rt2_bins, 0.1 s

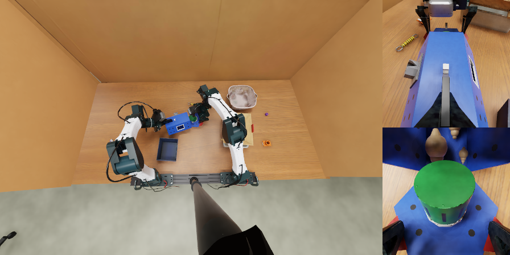R 410 -20 59, -14 36 -92, 95 31 -3, 92. L 347 175 131, 26 -84 -48, -95 -31 2, 6. Camera 19 35 896, 35 -1 -94, -2 -100 0

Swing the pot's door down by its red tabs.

0 129 124 121 135 131 128 0 128 128 128 128 128 128 255
